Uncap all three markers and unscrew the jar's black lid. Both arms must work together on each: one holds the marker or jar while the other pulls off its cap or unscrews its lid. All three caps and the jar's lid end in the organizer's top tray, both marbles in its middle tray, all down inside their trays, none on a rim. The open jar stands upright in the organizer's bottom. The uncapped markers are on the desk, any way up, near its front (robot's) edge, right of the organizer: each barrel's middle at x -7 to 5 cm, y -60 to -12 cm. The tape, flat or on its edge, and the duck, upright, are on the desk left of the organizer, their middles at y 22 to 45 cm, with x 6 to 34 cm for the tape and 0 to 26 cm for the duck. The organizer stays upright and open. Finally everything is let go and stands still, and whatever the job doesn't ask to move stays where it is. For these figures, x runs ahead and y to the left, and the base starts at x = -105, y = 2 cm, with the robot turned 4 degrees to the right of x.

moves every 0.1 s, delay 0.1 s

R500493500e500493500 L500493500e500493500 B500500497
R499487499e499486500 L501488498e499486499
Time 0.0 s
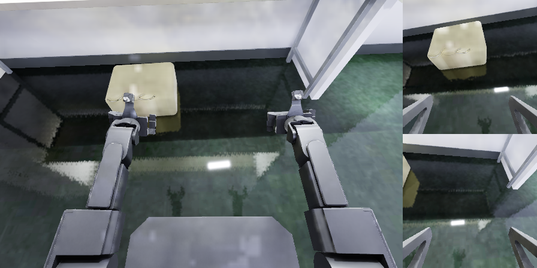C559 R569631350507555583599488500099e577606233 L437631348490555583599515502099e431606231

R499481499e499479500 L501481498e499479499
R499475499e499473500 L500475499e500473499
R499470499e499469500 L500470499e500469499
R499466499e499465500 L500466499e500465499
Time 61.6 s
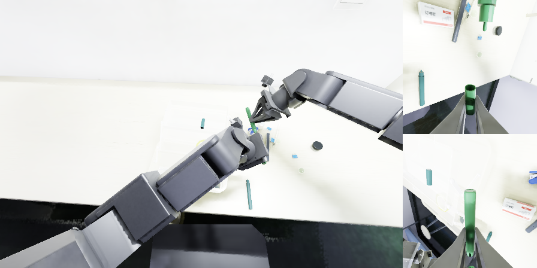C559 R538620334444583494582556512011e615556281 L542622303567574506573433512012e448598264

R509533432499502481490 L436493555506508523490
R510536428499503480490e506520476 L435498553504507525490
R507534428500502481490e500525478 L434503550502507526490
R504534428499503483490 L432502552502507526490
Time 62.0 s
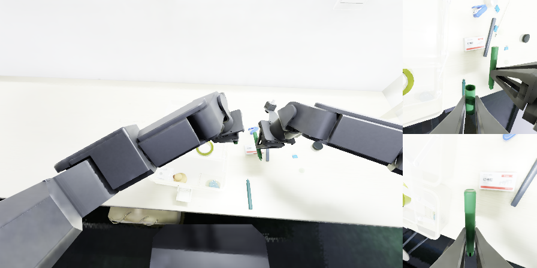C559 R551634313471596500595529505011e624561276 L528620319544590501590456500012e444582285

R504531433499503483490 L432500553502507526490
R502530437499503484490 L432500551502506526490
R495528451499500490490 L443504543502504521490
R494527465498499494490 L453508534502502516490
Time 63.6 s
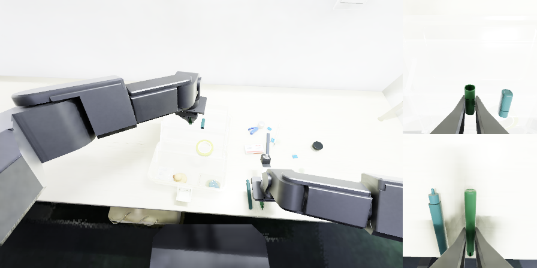C559 R555660285500600501600500498011e616580266 L495632342499600500599501485012e439558301

hold
hold
R500500499500500500518 L500499500500500500516
R501500499500500500518 L500499500500500500516
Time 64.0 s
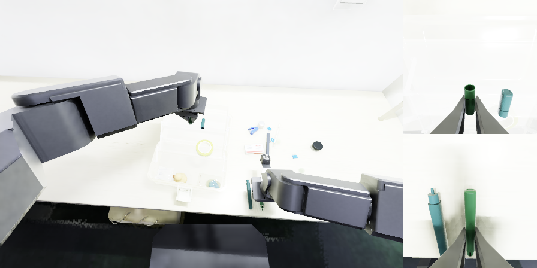C559 R555660285500600502600500498011e616580265 L495632342499600500599501485012e439558301

R501492500500500500516 L500491501500500500514
R501483504 L501482503
R499469512 L506469503501499497500
R500459519 L513460500502499494500
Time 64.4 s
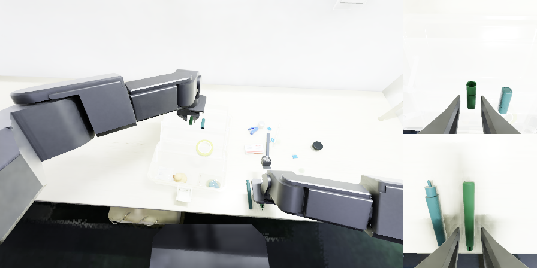C559 R555658282500600499600500497027e616580266 L495629342499600498599501486025e438557301

R508466539504501501500 L531466484502497485505e488497497
R512479547503503501500 L539476472502494478505e486517487
R520490559502507499500 L546482461502493474507
R527494571502509498500 L553489448499492471505
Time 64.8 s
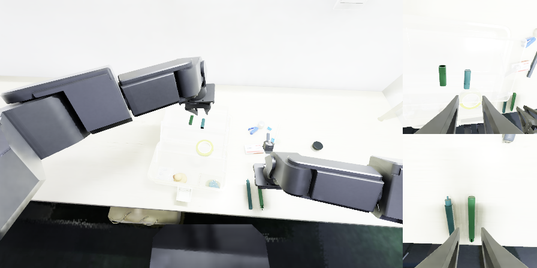C559 R555649293498600499600502496027e618574272 L507617338520598503598480495030e436559299

R530495577502509497500 L556488446499492470506
R529495576502509497500e493487519 L558481450500492468505
R521495567502508499500e489492517 L558478453501494470506
R516497559502508500500 L550481457500494474500
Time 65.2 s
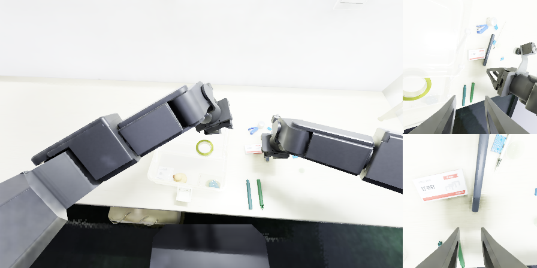C559 R565649318500600500599500487027e617568279 L527615321555583509583445508037e438581283

R514495543501506499500 L534484471500496482500
R511493533502505499500 L523486481500497488500
R504493517 L510489492501499494500e508510485
R500493510 L505489497502500496500e505505492
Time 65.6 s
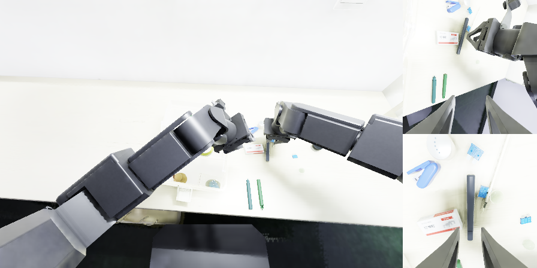C559 R570649331501600500598499481027e613567283 L539613311570571512569429513039e444594270

R497492508 L503493497
R497492508 L502494497
R497492508 L501493498
R498493507 L501494498
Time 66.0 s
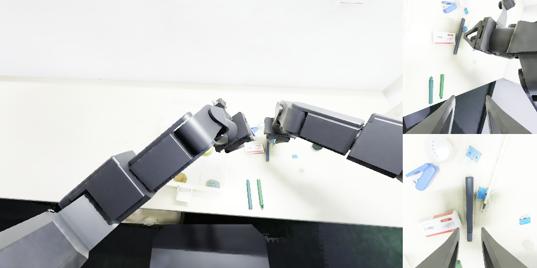C559 R570649332501600500598499480027e613567283 L539612311571569513568428513039e445595268

R499496504 L501495498
R499498502 L500498499
hold
hold
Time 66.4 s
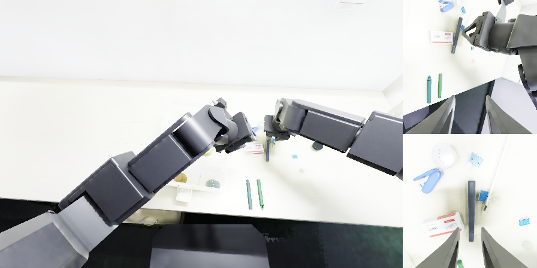C559 R569648333500600501598500480027e613566284 L540611311572568513567427512039e445595268

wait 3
R502507498
R503514497
R504523495
R503530493
R502531490
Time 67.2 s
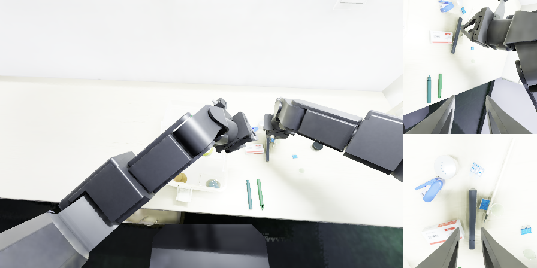C559 R570651336500600504598501481027e611567284 L540611311572568513567427512039e445595268

R502527492497501499500
R502516495
R502510494
R502506492
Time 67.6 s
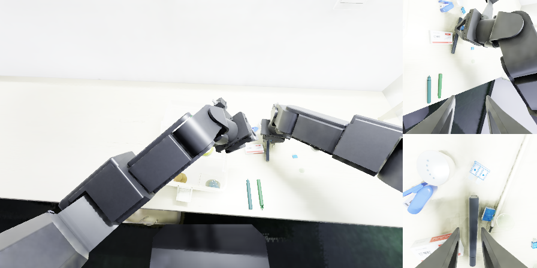C559 R570658336500600502598500480027e608570284 L540611311572568513567427512039e445595268

R501506492
R501506492
R501506492
R501505493
R501502496
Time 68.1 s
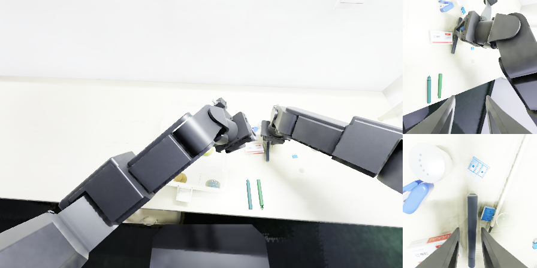C559 R570659335500600502598500480027e608571284 L540611311572568513567427512039e445595268

hold
hold
hold
R501500500500500500473
R501500500500500500473
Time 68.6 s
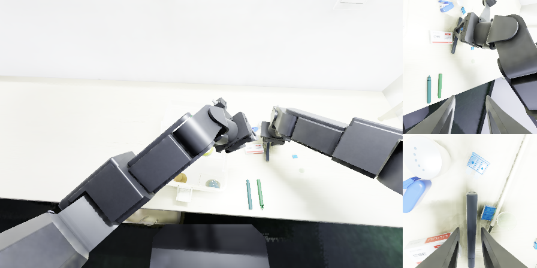C559 R570659334500600501598500480021e608571284 L540611311572568513567427512039e445595268

R501500499500500500485
R501500499500500500490
R500491501500500500490
R500483502500500500490
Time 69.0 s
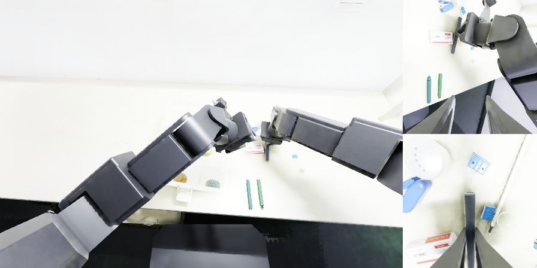C559 R570659334500600501598500480011e608571283 L540611311572568513567427512039e445595268

R498467506501499502490
R498454510502498503490
R486443511504492512490
R471440507505487521490
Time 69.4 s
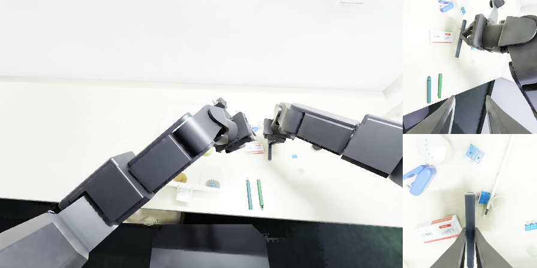C559 R569650333496600498598503481011e613568283 L540611311572568513567427512039e445595268

R463442496504483528490
R460443492503482531490
R466449492503484528490e516500482
R471459489502486525490e509506484
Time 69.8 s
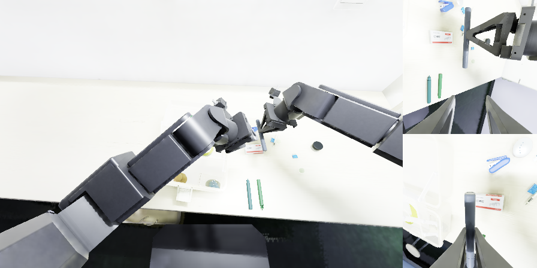C559 R553629331458591496591542504011e622562278 L540611311572568513567427512039e445595268

R479474490501491518490
R489481496501495509490
R497488499501498504490 L507505501
R500493500 L513511502
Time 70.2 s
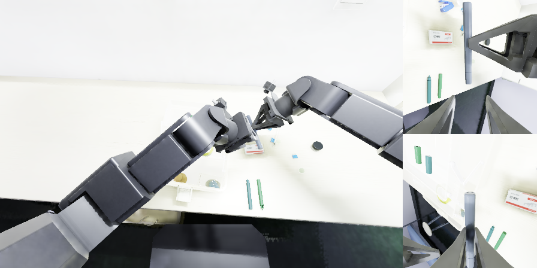C559 R545620328440579490578561514011e624564275 L540610311572568514567427512039e446596268

R501496500 L521521502
R502497499 L525528503
R502497499 L521528502497500502500
R501497500 L516524500497500503500
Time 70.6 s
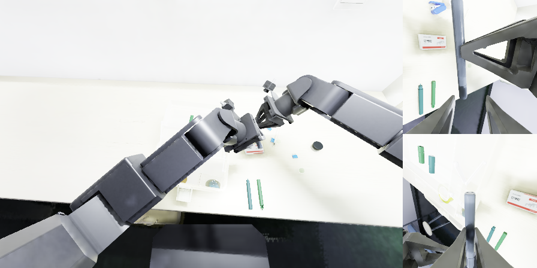C559 R545619328440579490578561515011e624564275 L547615313573566515565425511039e450597267

R500498500 L507516500498500503500
R499498500 L504510499
L502506499
L502505499
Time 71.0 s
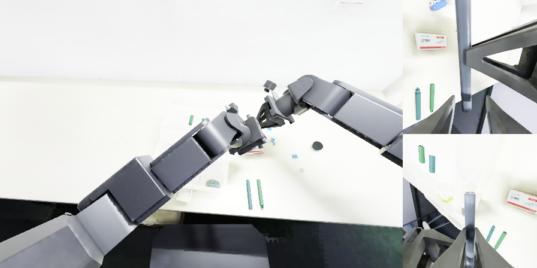C559 R545619328440579490578561515011e624564274 L549619313573567514566426512039e453597267

L502505499
L502505499
L502503499
hold
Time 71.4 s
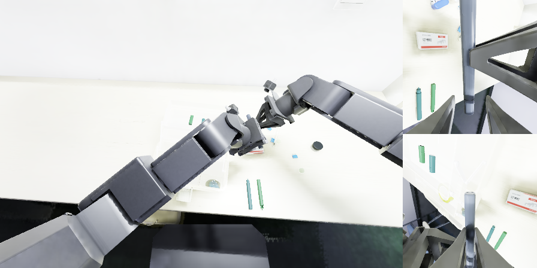C559 R545619328440579490578561515011e624564274 L550620313572568514567427513039e454597267

hold
hold
hold
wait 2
L500499501500500500460
